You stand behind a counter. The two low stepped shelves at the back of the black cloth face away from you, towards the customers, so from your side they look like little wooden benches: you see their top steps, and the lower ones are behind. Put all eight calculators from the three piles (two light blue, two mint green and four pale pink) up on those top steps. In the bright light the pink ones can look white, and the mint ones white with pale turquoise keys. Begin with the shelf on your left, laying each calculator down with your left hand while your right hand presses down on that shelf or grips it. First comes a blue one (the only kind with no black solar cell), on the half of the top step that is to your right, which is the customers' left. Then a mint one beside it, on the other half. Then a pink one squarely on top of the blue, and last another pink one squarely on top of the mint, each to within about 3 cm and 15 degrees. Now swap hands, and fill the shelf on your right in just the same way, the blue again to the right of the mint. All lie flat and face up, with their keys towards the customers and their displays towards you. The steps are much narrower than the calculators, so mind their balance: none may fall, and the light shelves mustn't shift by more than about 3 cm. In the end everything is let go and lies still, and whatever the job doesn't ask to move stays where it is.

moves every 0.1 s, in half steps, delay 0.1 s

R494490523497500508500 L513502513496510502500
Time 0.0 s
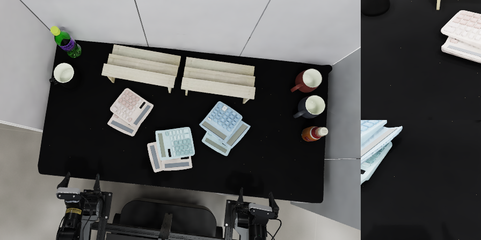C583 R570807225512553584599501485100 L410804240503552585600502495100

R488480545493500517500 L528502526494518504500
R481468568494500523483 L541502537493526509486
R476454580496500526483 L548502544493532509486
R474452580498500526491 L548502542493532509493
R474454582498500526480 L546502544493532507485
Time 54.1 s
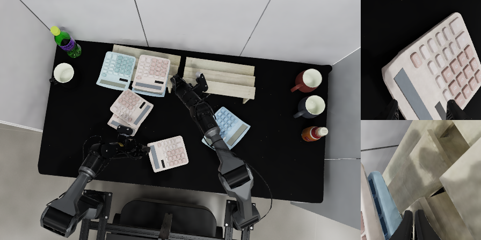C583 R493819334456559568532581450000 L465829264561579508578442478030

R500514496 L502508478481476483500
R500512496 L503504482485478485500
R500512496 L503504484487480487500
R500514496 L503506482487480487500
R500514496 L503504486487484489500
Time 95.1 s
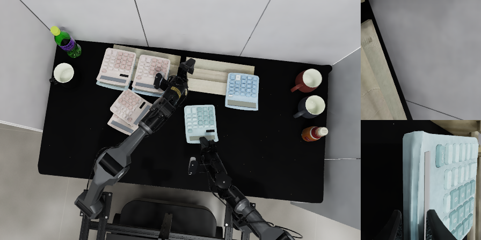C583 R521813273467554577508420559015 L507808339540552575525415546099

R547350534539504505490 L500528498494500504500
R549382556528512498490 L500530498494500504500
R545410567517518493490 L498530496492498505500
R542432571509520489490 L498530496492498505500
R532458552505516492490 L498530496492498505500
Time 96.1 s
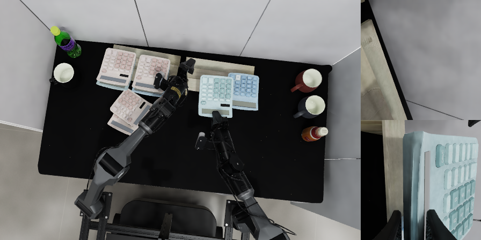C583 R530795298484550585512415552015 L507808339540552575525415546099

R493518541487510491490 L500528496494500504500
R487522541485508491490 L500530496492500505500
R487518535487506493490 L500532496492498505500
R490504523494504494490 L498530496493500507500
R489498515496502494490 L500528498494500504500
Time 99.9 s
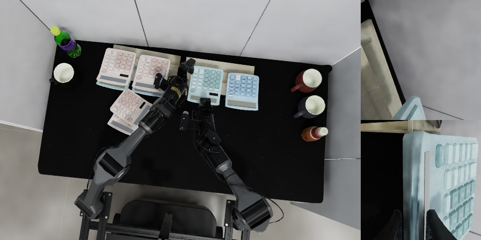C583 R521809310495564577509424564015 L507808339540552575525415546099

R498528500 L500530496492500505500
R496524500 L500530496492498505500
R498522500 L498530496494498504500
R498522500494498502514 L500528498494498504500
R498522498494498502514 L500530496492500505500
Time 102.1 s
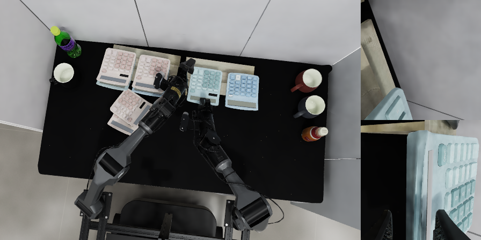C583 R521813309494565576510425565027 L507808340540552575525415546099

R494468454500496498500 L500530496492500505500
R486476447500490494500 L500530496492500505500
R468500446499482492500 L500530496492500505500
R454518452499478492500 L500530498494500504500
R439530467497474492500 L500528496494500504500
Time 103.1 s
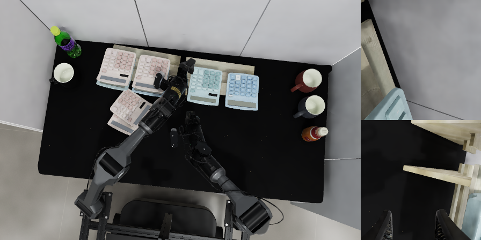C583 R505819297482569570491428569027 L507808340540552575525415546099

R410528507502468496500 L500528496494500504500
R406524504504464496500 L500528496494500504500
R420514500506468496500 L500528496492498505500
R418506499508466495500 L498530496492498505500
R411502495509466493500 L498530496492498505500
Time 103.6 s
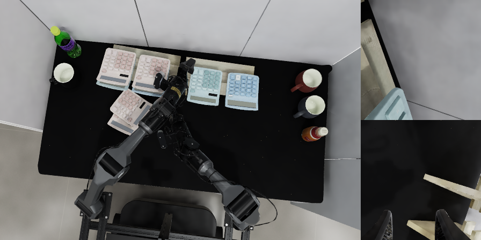C583 R490827298472571565474429566027 L507808340540552575525415546099

R417498497509468493500 L500530498494498504500
R421498492509470493500 L500530496492498505500
R429498492510472495500 L500528496492500505500
R433498491510474497500 L500528496492500505500
R443496491508476497500 L500528496494500504500
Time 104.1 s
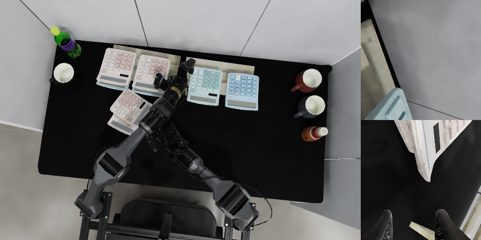C583 R476829297463570561457429556027 L507808340540552575525415546099

R451496492508480499500 L500528496494498504500
R457494493506482500500 L500530496494498504500
R461492495506486502500 L498530496492498505500
R465492495506486502500 L500530496492500505500
R467492495506488504500 L500530496492500505500
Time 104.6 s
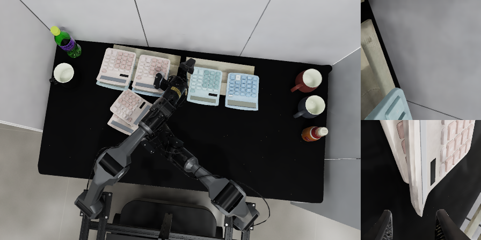C583 R470831296459569559451428549027 L507808340540552575524415546099

R467492495506488502500 L500530496494500504500
R467490495506488502500 L500528496494500504500
R472488496506490502500 L498530496492498505500
R480488498504494502500 L498532496492498505500
R484486499504496502500 L498530496492498505500
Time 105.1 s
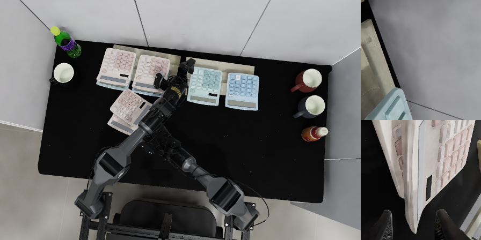C583 R467832295456569558448428546027 L507808340540552575525415546099

R486486499 L500528496492498505500
R486488497 L500530496492500505500
R488488499 L500530496492500505500
R490490499 L500528496494498504500
R494494500 L500528496494498504500
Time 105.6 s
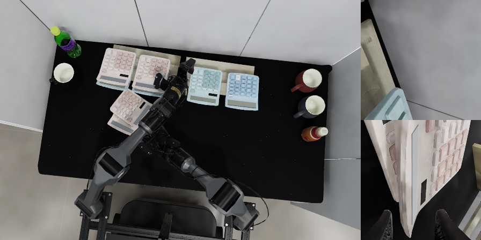C583 R465831295455568558448427544027 L507808340540552575525415546099

R498496500 L500530496492498505500
L500530496492500505500
L500530496492500505500
L500528496494500504500
R490516505498498500500 L500528496494500504500
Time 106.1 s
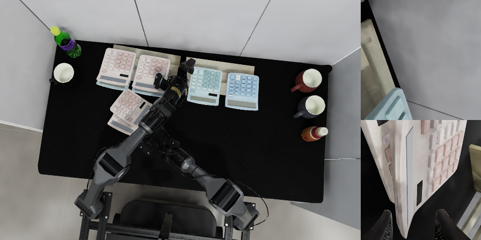C583 R465830295455567559448427544027 L507808340540552575525415546099

R483530509 L498530496492498505500
R479538512 L498530496492498505500
R483530509 L498530496492498505500
R485522511496502502500 L500528496492498505500
R487516511 L500530496492498505500
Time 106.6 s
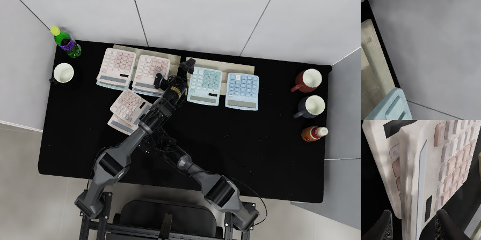C583 R462837297455568558446428544027 L507808340540552575525415546099

R489514511 L498530496492498505500
R493514509496500502500 L500530496492498505500
R495514508 L500528496492498505500
R495514510 L500528496492498505500
R497510508 L500530496492498505500
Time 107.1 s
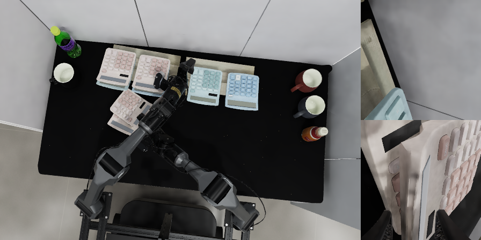C583 R459840298454569556446428544027 L507808340540552575525415546099

R502508506 L500530496492500505500
R506504504 L500528496492500505500
R506502504498504504473 L498528496494498504500
R506504504498504502473 L498530496494498504500
R508504503498504502486 L500530496492498505500
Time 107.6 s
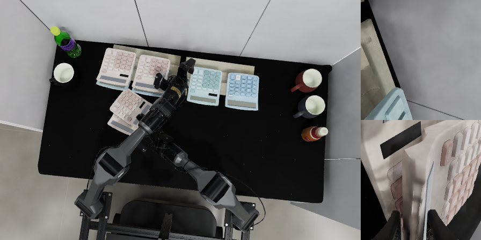C583 R459840298454569556447428544016 L507808340540552575525415546099

R508504503498502502486 L498530496492500505500
R508504501498502502486 L500530496492500505500
R506504502 L500530496494500504500
R506502502 L498528496494498504500
R506502502 L498530496492498505500
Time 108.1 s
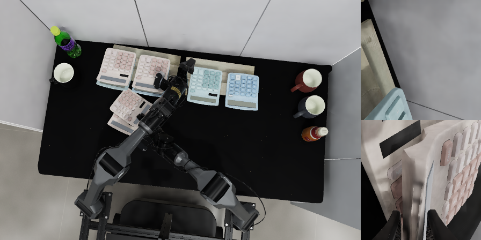C583 R459840298453568556448427544016 L507808340540552575525415546099

R506502502 L498532496492498505500
R506502502 L500530496492500505500
R504502500 L500528496492500505500
L500528496494500504500
L498530496494498504500
L498530496492498505500
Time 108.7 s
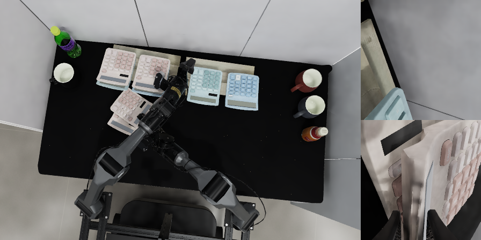C583 R459840298453568556448427544015 L507808340540552575525415546099

R502494500 L498530496492498505500
R502488500 L498530496492498505500
R515464489498498500490 L500530496492498505500
R526442480498496502490 L500530496492498505500
R540428469498490504490 L500530496492500505500
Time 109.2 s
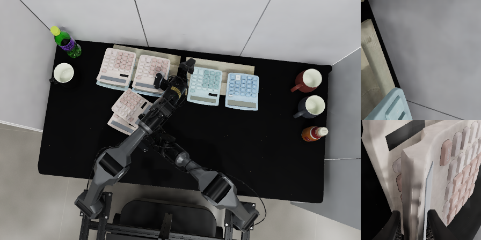C583 R461839297454570555447429547015 L507808340540552575525415546099

R543420462500488506490 L500530496492500505500
R547426458504486506490 L498530496494498504500
R549434456506486506490 L498528496492498505500
R537446467508486503490 L498530496492498505500
R538444471510490505490 L500530496492500505500
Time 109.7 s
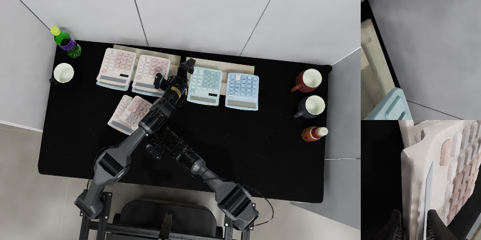C583 R474829287450572549444430545015 L507808340540552575525415546099

R542440471510492505490 L500528496492498505500
R549436466512492505490 L498528496494498504500
R532446477510494503490 L498530496492498505500
R536448477510496503490 L500530496492498505500
R542446473510500501490 L500530496492500505500
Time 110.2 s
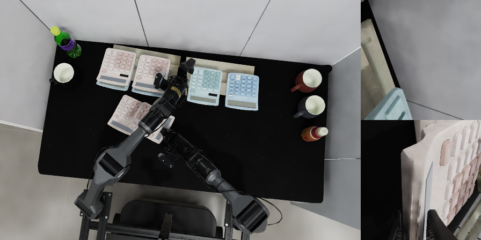C583 R483821281448570549443429541015 L507808340540552575525415546099

R554440468514502499490 L500530496492500505500
R536450479512502501490 L498530496494498504500
R540450479512504501490 L498530496492498505500
R546448472512508501490 L500530496492498505500
R550446470514510501490 L500530496492500505500
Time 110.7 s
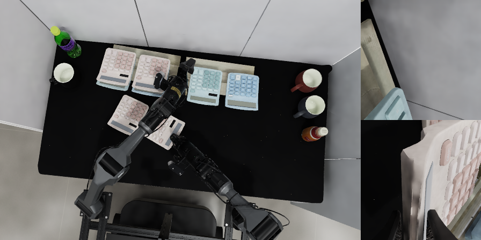C583 R495813274451568554443428540015 L507808340540552575525415546099

R554444472516514501490 L498528496492498505500
R554444470518516501490 L498530496492498505500
R534454479514510503490 L498530496492498505500
R537454485516514503490 L500530496492498505500
R541452487518518505490 L500530496492498505500
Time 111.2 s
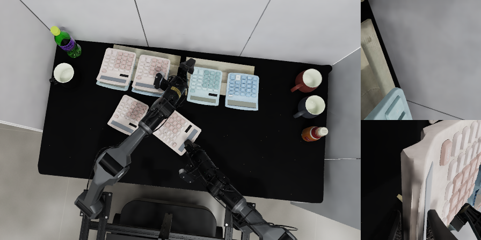C583 R506806269458565564447426541015 L507808340540552575525415546099

R554450494521526506490 L498528496492498505500
R558448501523532506490 L500528496492498505500
R557452511521534506490 L498530496492498505500
R558456519518536505490 L498528496492498505500
R557460530514540503490 L500530496492498505500
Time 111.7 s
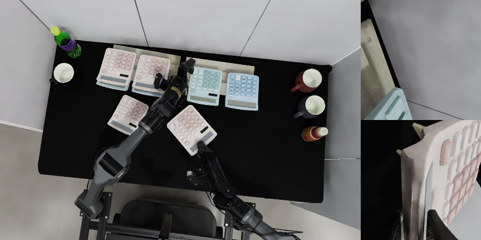C583 R520799269475555579459420543015 L507808340540552575525415546099

R557462536512542501490 L498530496492498505500
R556464546508544501490 L498528496492498505500
R554464554506544500490 L500530496492498505500
R555470564502544500490 L498530496492498505500
R556474570498542498490 L498530496492498505500
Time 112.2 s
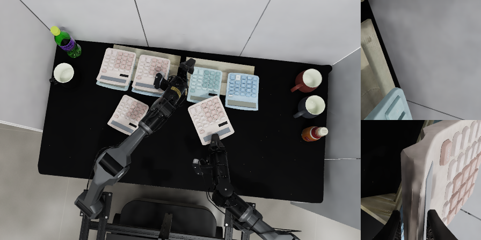C583 R532796275499554584472419551015 L507808340540552575525415546099

R539478555498530498490 L500528496492498505500
R537484555494526500490 L500530496492498505500
R541488563492526501490 L500528496492498505500
R541490567490526501490 L498530496492498505500
R544494569490524503490 L498530496492498505500
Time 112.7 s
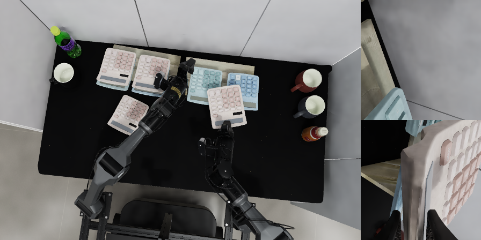C583 R544795289521559578488422562015 L507808340540552575525415546099

R543496567490522503490 L500530496492498505500
R541496563490518503490 L500528496492498505500
R531494556492514503490 L498530496492498505500
R524494546494510500490 L498530496492498505500
R519494539496508500490 L500530496492498505500
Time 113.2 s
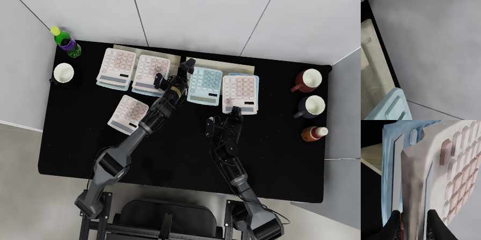C583 R552797299530566569500428569015 L507808340540552575525415546099

R515494535498506500490 L498528496492498505500
R512492529498504500490 L500528496492498505500
R508490525 L500530496492498505500
R508490523500502500490 L498530496492498505500
R506488524 L498528496492498505500
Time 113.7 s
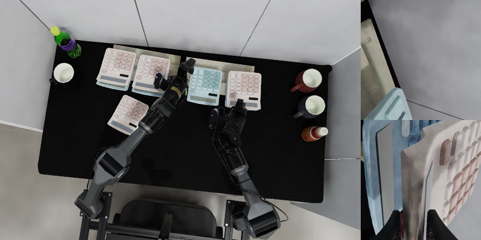C583 R556799304533569564505431572015 L507808340540552575525415546099

R506488524500502500490 L500530496492498505500
R506488522 L500530496492498505500
R501488518 L498528496492498505500
R499486514 L498530496492498505500
R495486512 L500530496492498505500
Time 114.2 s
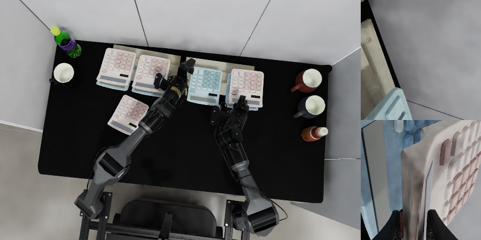C583 R558799306534570562507432573015 L507808340540552575525415546099

R495484510 L500528496492498505500
R495484510 L498528496492498505500
R495484510 L498530496492498505500
R497488508 L500530496492498505500
R496492504 L500530496492498505500
R498496502 L498530496492498505500
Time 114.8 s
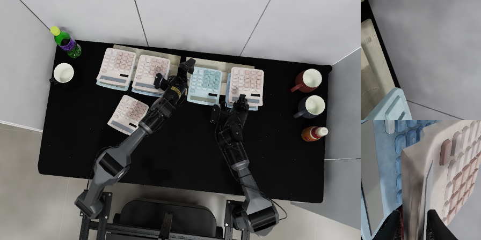C583 R558798307534570564506431572015 L507808340540552575525415546099

L498528496492498505500
L500530496492498505500
L498530496492498505500
R494512502498500500490 L498530496492498505500
R488524505498500502490 L500530496492498505500
R490524505 L500528496492498505500
R492526505498500504490 L498530496492498505500
R492526503 L500528496492498505500
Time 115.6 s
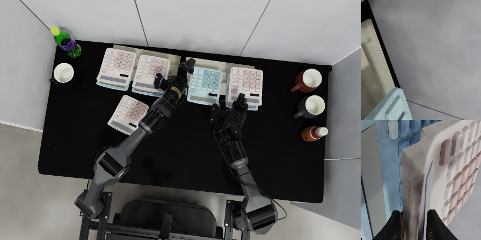C583 R557800308534570562507432573015 L507808340540552575525415546099

R494528502 L498530496492498505500
R496528502498500504490 L498530496492498505500
R498526502 L500530496492498505500
R498524502498500504490 L500530496492498505500
R498524500 L500528496492498505500
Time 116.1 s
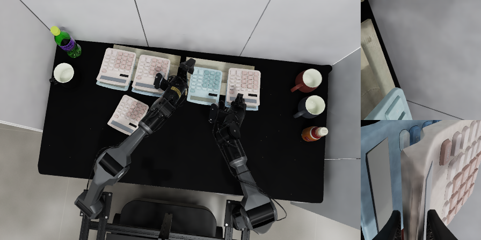C583 R556804308532571562507433574015 L507808340540552575525415546099

R500520500 L498528496492498505500
R500518500 L498530496492498505500
R500514500 L498530496492498505500
R500512500 L500530496492498505500
R500510500500502502514 L500530496492498505500
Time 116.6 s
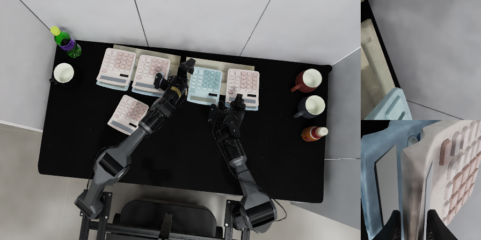C583 R556806308532572562508433574015 L507808340540552575525415546099

R502508500500502502509 L498528496492498505500
R502508500500500502506 L498528496492498505500
R500508498 L500530496492498505500
R502510498 L500530496492498505500
R502508496 L498530496492498505500
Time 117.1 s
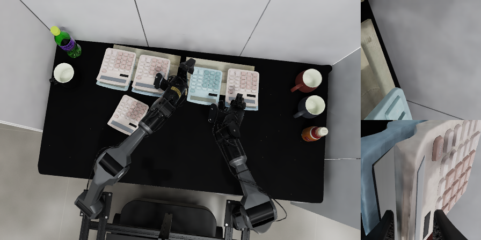C583 R556806308531572562508433574024 L507808340540552575525415546099

R502504496 L498528496492498505500
L500528496492498505500
L498530496492498505500
L498530496492498505500
L498530496492498505500
L500530496492498505500
L500530496492498505500
L498530496492498505500
L498530496492498505500
L498530496492498505500
L500528496492498505500
R498496496 L500530496492498505500
R495490490 L498530496492498505500
R490480481 L498528496492498505500
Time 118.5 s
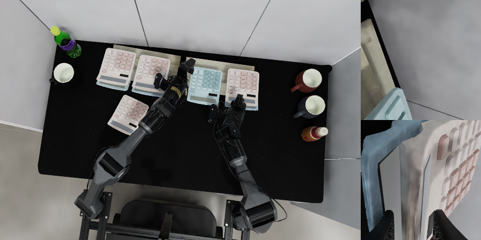C583 R556806308531572562508433573024 L507808340540552575525415546099

R485470469 L500530496492498505500
R464474457500500500500 L500530496492498505500
R444478450502498502500 L498528496492498505500
R449488460 L498530496492498505500
R445500464502498502500 L500530496492498505500
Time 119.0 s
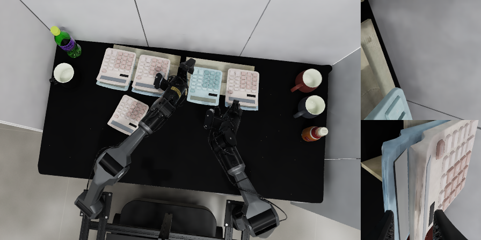C583 R549801301529571564509432572024 L507808340540552575525415546099

R439508465504496502500 L498530496492498505500
R433512463506496504500 L498530496492498505500
R429514464508496503500 L500528496492498505500
R427514464508496503500 L500530496492498505500
R425514466508496503500 L498530496492498505500
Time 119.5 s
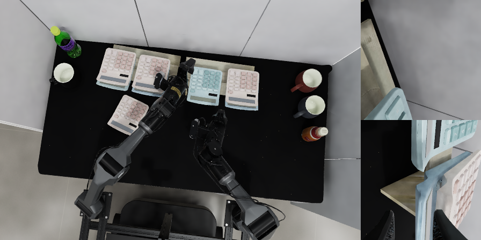C583 R535803295523570568510429570024 L507808340540552575525415546099

R450508476506498502500 L500528496492498505500
R450512478504498502500 L500530496492498505500
R442520475504496502500 L498528496492498505500
R427526470504496504500 L498528496492498505500
R448522478 L498528496492498505500
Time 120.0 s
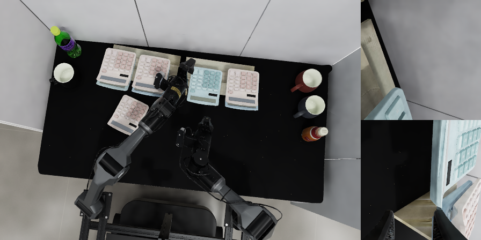C583 R520805288516567572511426566024 L507808340540552575525415546099

R448522480504498502505 L500530496492498505500
R440524479506496502505 L498530496492498505500
R426528474508494503500 L498528496492498505500
R446522480506496500500 L498530496492498505500
R446522482506496504500 L500530496492498505500
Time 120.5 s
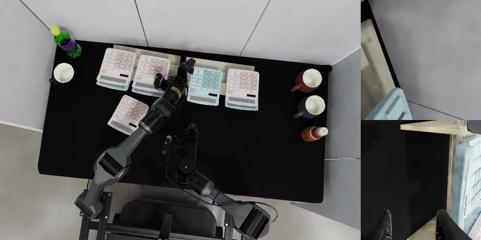C583 R507809284510565575513424564028 L507808340540552575525415546099

R438524481506496506500 L498530496492498505500
R422528476507494507500 L498528496492498505500
R440522483504494506500 L500528496492498505500
R437518487505492508500 L500530496492498505500
R427516490507492513500 L498530496492498505500
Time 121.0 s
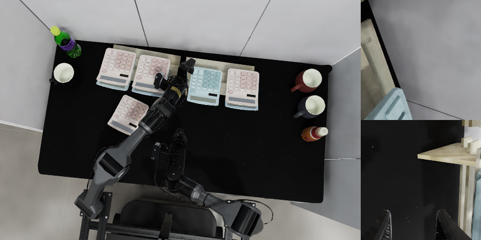C583 R497814280505564577515424563029 L507808340540552575525415546099

R411520485507490515500 L498530496492498505500
R431516489507492511500 L498530496492498505500
R429516492505492514500 L498530496492498505500
R421516494503492516500 L500530496492498505500
R407520491504490520500 L500530496492498505500
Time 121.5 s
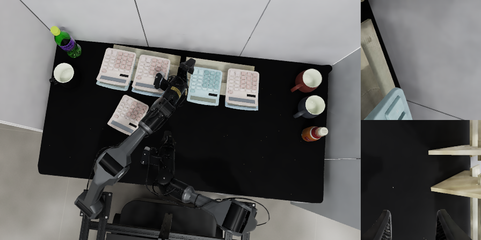C583 R485818278496562578520424562028 L507808340540552575525415546099

R429514494503490514500 L498530496492498505500
R427516494501490514500 L498528496492498505500
R422518498499492514500 L500530496492498505500
R407524497497492518500 L500530496492498505500
R429518496499492512500 L498528496492498505500
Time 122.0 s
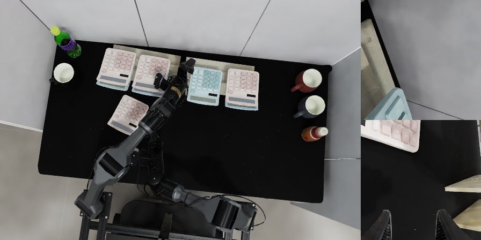C583 R471823277486562577525427563028 L507808340540552575525415546099

R430520498497494510500 L498528496492498505500
R430520500499496510500 L500530496492498505500
R428522500497496510500 L500530496492498505500
R438522497497496508500 L498530496492498505500
R454516496498498506500 L500530496492498505500
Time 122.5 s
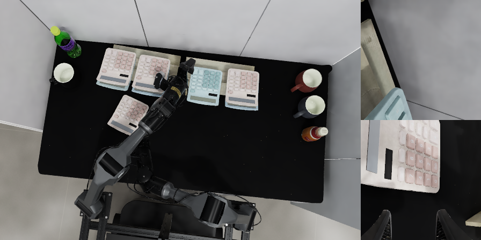C583 R457828278478562575530431566028 L507808340540552575525415546099

R459514495 L498528496492498505500
R463512495 L498528496492498505500
R467512495 L500530496492498505500
R473512494500502500500 L498530496492498505500
R476512496 L498530496492498505500
